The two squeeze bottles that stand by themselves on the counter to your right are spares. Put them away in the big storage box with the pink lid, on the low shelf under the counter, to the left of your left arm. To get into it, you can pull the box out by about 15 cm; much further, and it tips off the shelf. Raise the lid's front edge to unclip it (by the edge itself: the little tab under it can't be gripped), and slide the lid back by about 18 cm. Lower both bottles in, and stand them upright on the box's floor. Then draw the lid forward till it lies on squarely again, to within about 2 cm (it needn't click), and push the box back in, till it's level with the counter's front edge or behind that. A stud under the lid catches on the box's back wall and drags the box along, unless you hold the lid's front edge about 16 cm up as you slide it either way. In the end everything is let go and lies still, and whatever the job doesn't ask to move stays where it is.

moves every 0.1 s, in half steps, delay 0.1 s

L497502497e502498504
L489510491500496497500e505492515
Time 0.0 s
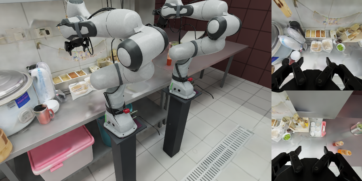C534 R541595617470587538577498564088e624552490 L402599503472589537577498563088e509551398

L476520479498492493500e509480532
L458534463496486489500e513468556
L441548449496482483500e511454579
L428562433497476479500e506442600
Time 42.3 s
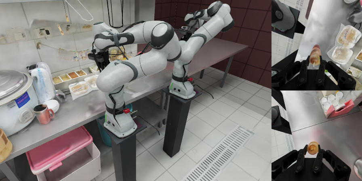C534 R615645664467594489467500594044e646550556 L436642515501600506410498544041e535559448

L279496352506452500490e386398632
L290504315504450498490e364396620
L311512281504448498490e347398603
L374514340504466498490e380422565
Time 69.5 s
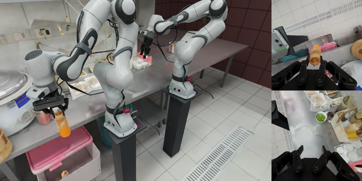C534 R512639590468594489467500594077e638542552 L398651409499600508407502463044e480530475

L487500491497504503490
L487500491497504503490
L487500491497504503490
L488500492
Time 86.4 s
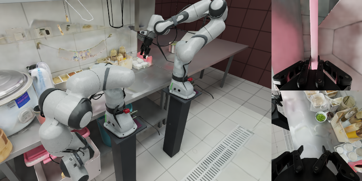C534 R512639590468594489467500594077e638542552 L374733422434521572513598484025e435600370

L546388474506504500490
L550386469507504501490
L544404480507504501490
L534420495509504502490
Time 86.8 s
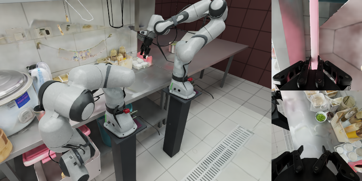C534 R512639590468594489467500594077e638542552 L378725416434523571514597482025e438591369

L522434511510504504490
L516444519511506502490
L513448522513506503490
L511450518510506504490
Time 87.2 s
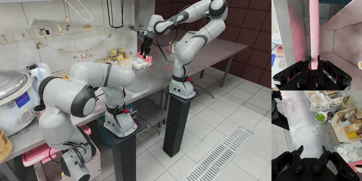C534 R512639590468594489467500594077e638542552 L380722416434522572514597483025e439587369

L511456512509504502490
L507468504
L504480498
L501492498
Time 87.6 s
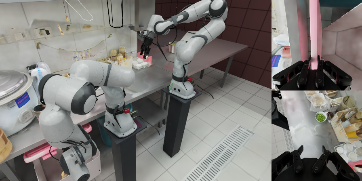C534 R512639590468594489467500594077e638542552 L381716418436519574513598486026e440585370

hold
L497504500
L497506500
L496506499
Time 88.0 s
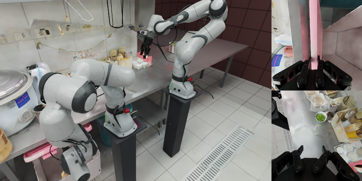C534 R512639590468594489467500594077e638542552 L381716418435519574513598486026e441584370

L496508499
L496508499
L496508499
L496508499
L496508499
L505506488502498501490
L515504476
L532502457503496503490
L550500440503496503490
L561498426503496503490
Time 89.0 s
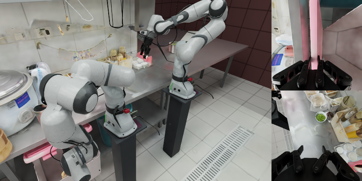C534 R512639590468594489467500594077e638542552 L384716414435518573512598487026e443585369

L564498423505496504490
L564500423505496504490
L561502426504496501490
L553520435
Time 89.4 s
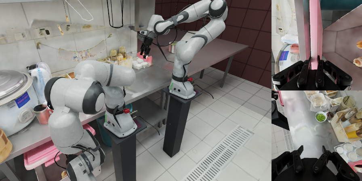C534 R512639590468594489467500594077e638542552 L393715403432515572510599489026e449586367

L547534443504498501490
L534556458
L525574468
L518586479
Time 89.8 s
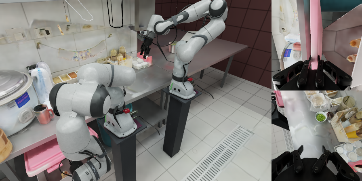C534 R512639590468594489467500594077e638542552 L398718397431512571508599491026e453591365

L517594480
L516598482497504495490
L517600483495504496490
L517600483495504496490
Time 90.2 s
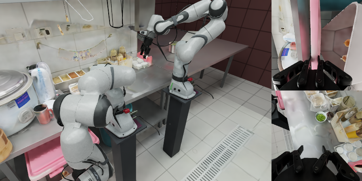C534 R512639590468594489467500594077e638542552 L399728396431511571508599492025e454602363

L519600482495504496490
L519600482497504495490
L517594483497504495490
L517586483495504493490
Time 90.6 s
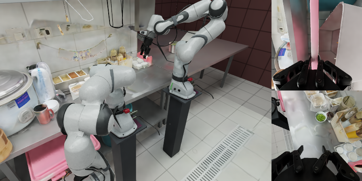C534 R512639590468594489467500594077e638542552 L400738395431510571507600493025e455612363

L517580486495504493490
L516572487494504492490
L515564489494504492490
L515560489494504492490
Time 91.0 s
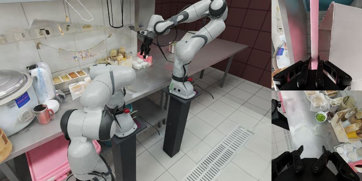C534 R512639590468594489467500594077e638542552 L400743394430509571506600494025e455619364

L515558489492504491490
L516558487491504492490
L518558489489504491490
L518558489489504491490
